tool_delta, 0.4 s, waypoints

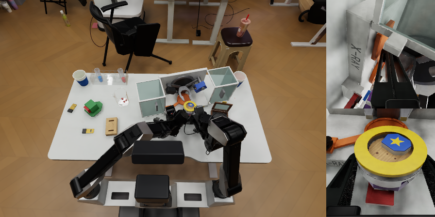R 158 832 490, -31 24 92, 95 0 32, 72. L 51 851 507, -7 43 90, -29 -87 40, 0. Camera 896, 1 86 51, 100 -1 0

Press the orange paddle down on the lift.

R508498539501506500483 L502497501501501502500
